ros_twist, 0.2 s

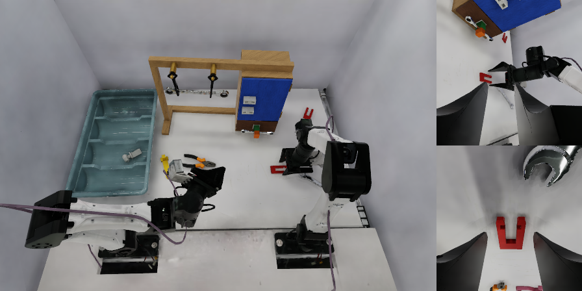R 297 -286 22, 2 2 -100, -100 -1 -2, 58. L 180 -5 233, 94 -33 -11, -7 -49 87, 35. Camera -167 10 942, 53 -2 -85, -2 -100 1

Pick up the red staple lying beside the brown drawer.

right_twist: {linear: {x: -0.001, y: 0.000, z: -0.029}, angular: {x: 0.00, y: 0.00, z: 0.00}}
right_gripper: {position: 0.059}
left_twist: {linear: {x: 0.000, y: 0.000, z: 0.000}, angular: {x: 0.00, y: 0.00, z: 0.00}}
left_gripper: {position: 0.035}
